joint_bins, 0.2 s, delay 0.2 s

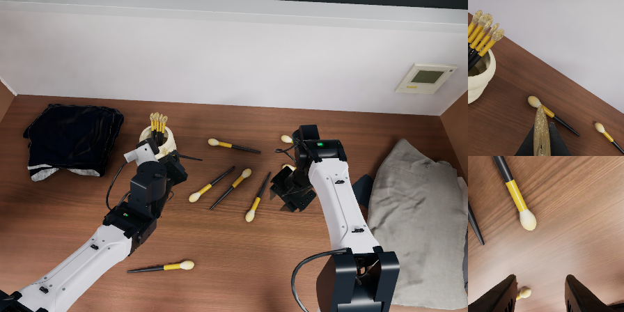R joints 6 108 96 -80 -16 47, 340 -167 154, -7 27 -96, -67 -73 -16, 33. L joints -24 84 49 11 -16 -45, 428 114 216, 92 -10 -38, 15 -80 58, 6. Camera 65 -45 903, 47 0 -88, 5 -100 2

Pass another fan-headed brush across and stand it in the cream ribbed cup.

115 121 114 135 135 101 94 142 144 163 94 140 153 0
